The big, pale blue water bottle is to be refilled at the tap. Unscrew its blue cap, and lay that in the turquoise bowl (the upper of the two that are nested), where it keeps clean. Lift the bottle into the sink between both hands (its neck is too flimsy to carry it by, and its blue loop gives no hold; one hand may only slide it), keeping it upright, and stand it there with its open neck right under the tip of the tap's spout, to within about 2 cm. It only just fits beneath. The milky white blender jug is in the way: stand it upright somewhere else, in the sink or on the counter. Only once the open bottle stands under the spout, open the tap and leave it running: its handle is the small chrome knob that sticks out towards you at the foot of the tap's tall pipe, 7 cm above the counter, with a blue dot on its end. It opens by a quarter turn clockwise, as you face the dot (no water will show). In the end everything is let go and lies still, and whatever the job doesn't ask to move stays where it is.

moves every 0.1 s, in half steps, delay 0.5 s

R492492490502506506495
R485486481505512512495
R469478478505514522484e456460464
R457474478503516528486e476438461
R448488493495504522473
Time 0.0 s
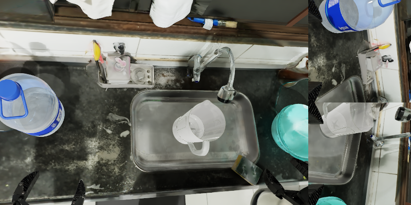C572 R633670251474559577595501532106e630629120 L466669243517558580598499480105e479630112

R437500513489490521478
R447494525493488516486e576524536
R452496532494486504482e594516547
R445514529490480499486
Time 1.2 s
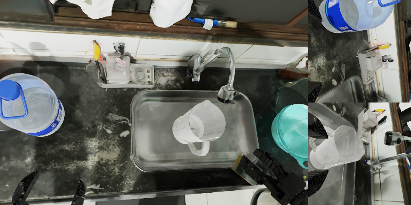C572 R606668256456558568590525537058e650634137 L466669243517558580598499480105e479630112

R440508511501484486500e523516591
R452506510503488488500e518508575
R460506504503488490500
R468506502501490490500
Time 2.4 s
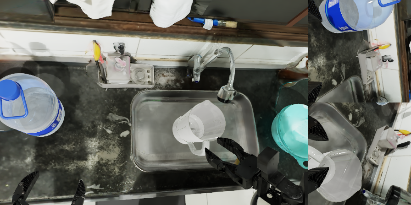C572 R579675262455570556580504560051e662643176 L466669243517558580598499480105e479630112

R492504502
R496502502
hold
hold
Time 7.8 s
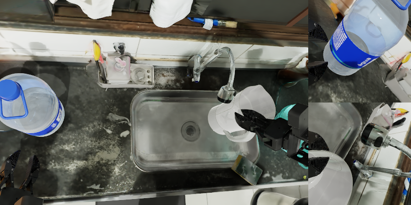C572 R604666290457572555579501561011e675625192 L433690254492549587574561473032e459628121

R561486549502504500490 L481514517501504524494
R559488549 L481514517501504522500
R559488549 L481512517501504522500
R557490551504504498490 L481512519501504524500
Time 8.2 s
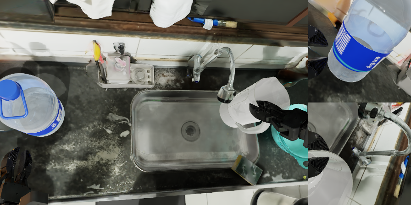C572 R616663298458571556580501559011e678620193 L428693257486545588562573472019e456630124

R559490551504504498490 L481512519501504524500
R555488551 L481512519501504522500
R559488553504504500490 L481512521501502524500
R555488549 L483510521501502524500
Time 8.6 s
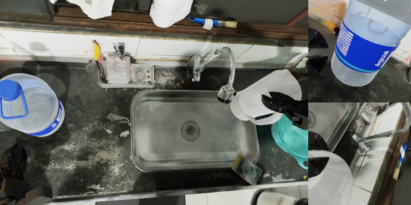C572 R627662306458571556581501559011e679615195 L424695260481542589548583471014e453631128

R546488544 L487508519501504520500
R536486538 L487508517501504516500
R530486533 L489506513499502514500
R523486527502502500490 L491504510499500512500
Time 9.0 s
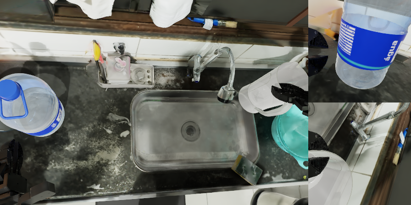C572 R639663315460571557582501557011e679612199 L420698264476537590531591471014e450633132

R519486523 L495502510500502508500
R515486521 L494502508502502506500
R513486517 L494502506500502506500
R511488515 L498502506500500506500
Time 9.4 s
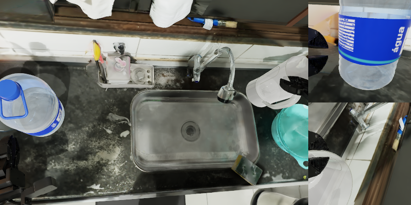C572 R647663322460571558583501556011e678613204 L417699267473534590519594470014e449635136

R509488514 L496500506
R509488514 L498502504500500504500
R509488514 L496502504
R509486514 L498502504500502504500
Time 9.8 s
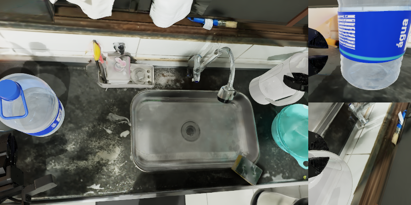C572 R650663325461572557583501556011e677613206 L416700268472532591514595470014e448636138

R506486510 L498498504
R502488508
R500488508
R500488506
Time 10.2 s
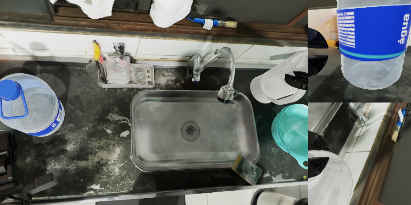C572 R652663326461572558583501556011e676613208 L415700269471532590511595470014e448636139

R502488506
R502488506
R500490504
R502492504
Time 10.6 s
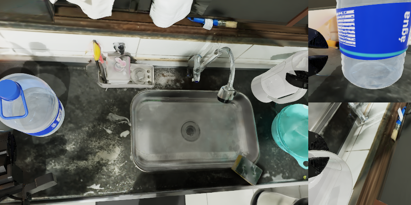C572 R653663327461572558583501556011e676613208 L415700269471531591510595470014e447636139

R500496502
hold
hold
hold
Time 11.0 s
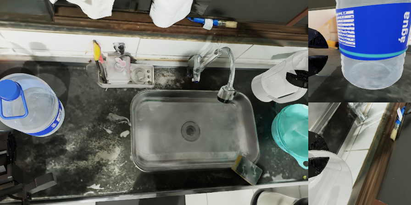C572 R653662327461571558583501555011e676613208 L415700269472531591510595471014e447636139

R500512500508502496490
R500524502514502493490
R498526494506500496490
R500526494502498496490
R500518500506500496490
R500520498506500496490
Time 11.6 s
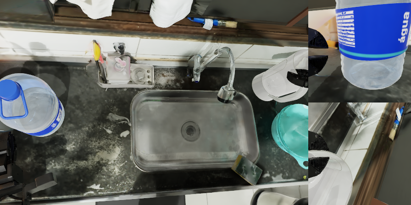C572 R653661328462569561584497555011e676613207 L415700269472531591510595471014e447636139

R498518496504500498490
R502514498
R500512498
R500512500
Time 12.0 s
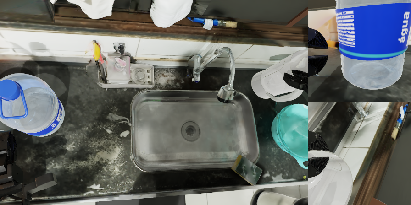C572 R653666328465568565583491554011e677615204 L415700269472531591510595471014e447636139

R502512500
R502514500
R500510498500500500540
R500508498500500500540
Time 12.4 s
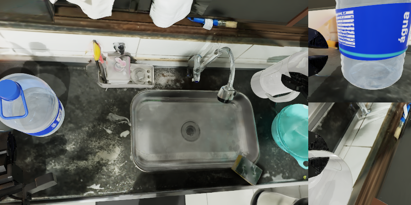C572 R653668328465567566583490554011e677616203 L415700269472531591510595471014e447636139

R500510496498500500533
R500514492496500500515
R500514494496500500505
R500514494
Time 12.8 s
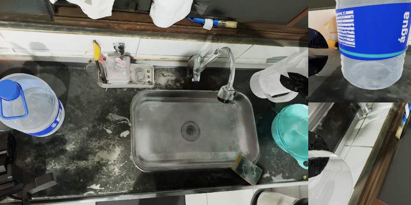C572 R653669328465566567583489554016e677616202 L415700269472531591510595471014e447636139

R502508496
R502506496
R502506498
R500506498
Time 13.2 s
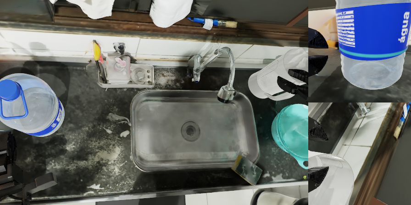C572 R653669328465566567583489554049e677616202 L415700269472531591510595471014e447636139

R500504498
R500504498
R500504498
R500504498
R500504498
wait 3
R505484488 L493504518
R513464475 L488506537
R519440471 L484506549
R519426473 L485508551
R515436477 L486506543
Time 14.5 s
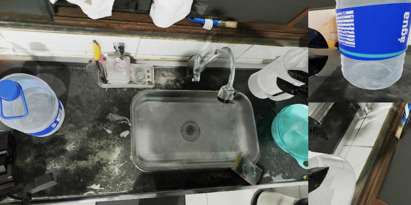C572 R653670328465566566583489554050e677615201 L415700269472531591510595471014e447637141

R481446487510498503500 L488506539
R448450495513498511500 L488508541
R440454495513496513500e495538480 L488506541
R438456501515496513506e491544484 L496504530
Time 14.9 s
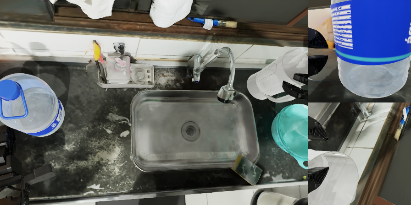C572 R656662321465567565584491554050e680609197 L412701278472531591509595471014e446639147

R430456505517498517506 L503504522
R426458504515498517500 L505506518
R452466504510498509500 L502504510
R452462504512496509500 L508504506
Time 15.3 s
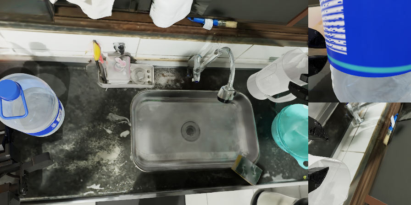C572 R649654318461562568584492554050e682607192 L409702286472531591509595471014e445642154

R440458503515496513500 L514504505500502500500
R428456500517496515500 L518502509
R454464502512496509500 L514502507
R452464500512494509508 L521502511500508498500
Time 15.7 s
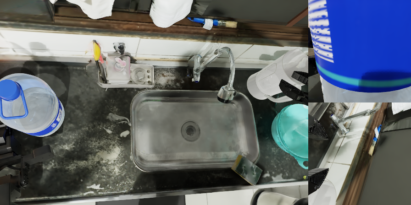C572 R637650318455553572584497554055e680615190 L410702290472530591509595471014e445643158

R442454499515496511508 L527504515500512498500
R430454493515494513506 L527502517500512498500
R454462498512496507500 L519502511500508498500
R456464496512496507506 L521502513500510498500
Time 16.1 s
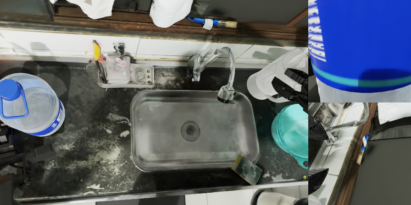C572 R626645317450544574583500556055e678621189 L411703291472530591508595471013e445644159

R444456493514492509506 L527502517500512500500
R431454489514490509500 L533502518500514500500
R456462494510496505500 L523502511500510498500
R455462490510494505506e488520503 L523502511498510498500
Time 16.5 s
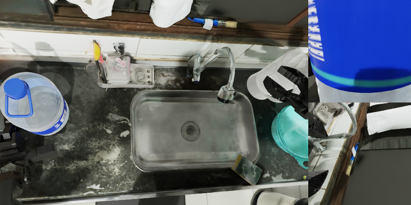C572 R615641316445535576581502558062e676625188 L415703294479530593507595470013e444643160

R445458485512492507506e484524505 L531502514498512500500
R433454481514490507500 L539502518500514500500
R457464488510494503500 L527502513500510498500
R457468486508494504506 L527502511500510498500
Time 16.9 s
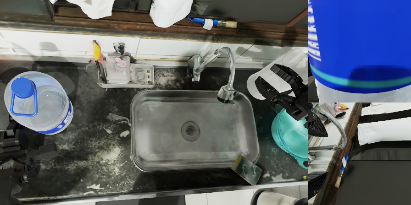C572 R605635314440528575578502562067e674628189 L420703297486530594504595470013e442642163

R445466481510492503506 L533502512500512500500
R433464475510488503500 L539502514500514500500
R457470484508492502500 L526502509500510498500
R457472484506494500506 L526502509500510498500
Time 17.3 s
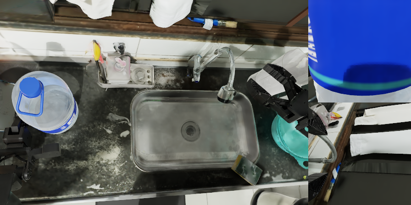C572 R594631311435521573575501566073e671632190 L425703300493530595502595470013e441642165

R443474479506494500505 L533502510500512500500
R429472474508490502500 L541502514500516500500
R455476482506492502500 L528502509498510498500
R457480484504494500505 L526500507498510500500
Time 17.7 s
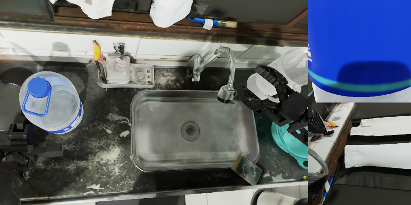C572 R584628307431518570571500571078e670634192 L430703302501530595500595470013e441641168

R443482481504494498505e477520527 L534502508500512500500
R426480472504492500500e470526532 L543502510500514498500
R453478484504496502500 L530502504500510498500
R455482484504496500500 L530502501500508500500
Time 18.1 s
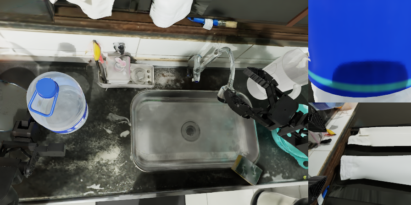C572 R573626302427517566567499574082e668636195 L435703304508531595497595470013e440641171

R443488483504496500500 L534502498
R429486476502492500500 L544502498500506498500
R453486484 L536504496498506498500
R453484486 L532506492
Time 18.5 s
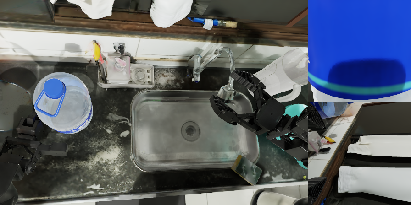C572 R562626298425519564565498576087e663639200 L441703306516530594495595470013e440641173

R441492485502498500500 L538506490
R429492476 L545506488
R455486486 L534506490
R453490486502496500500 L532506490
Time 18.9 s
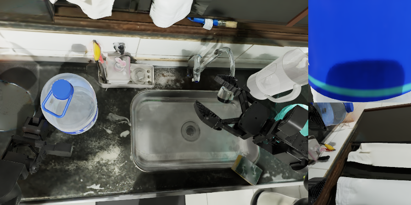C572 R551627294424520561562497578087e658642206 L446702306518530594494595470013e440642172

R443496489500498500500 L534504490
R429494484e431526527 L545504488
R455494490500498502500e453520516 L532504490
R455494490 L532506490
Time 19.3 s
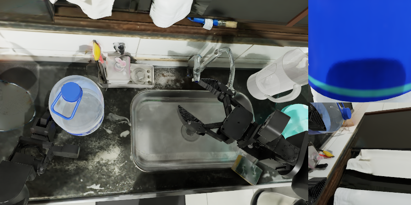C572 R539628291423521560561497579087e650646211 L452702305519531593493595470013e441642170

R446498493500500500500 L536506490
R429502484 L547506488
R456494492500500502500 L535506488
R462496494 L532506490
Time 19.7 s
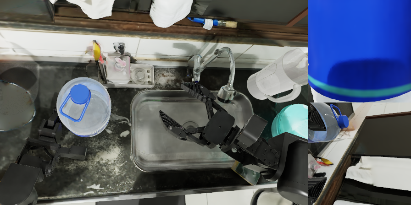C572 R528630287422523558560498580087e641650215 L457702304519531593493595470013e443644168

R460496498500500500500 L530506491
R460498494 L533506488
R470492499 L530508491
R476494499500502502500 L524508491
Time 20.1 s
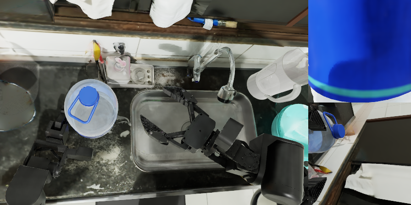C572 R517632285422525558559499580087e631652218 L463702303519530593493595470013e444645167

R486492503 L518506493
R490490502 L518506493
R490490504e503490516 L518506493
R488492503e505488518 L518506493
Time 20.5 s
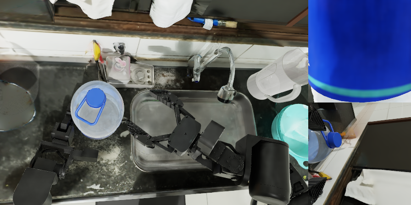C572 R509633283422526557559499581087e625653220 L467702302518530593493595470013e445646166

R492494506 L516506493
R492492504 L516506493
R492490506 L516506493
R492488504 L516506493
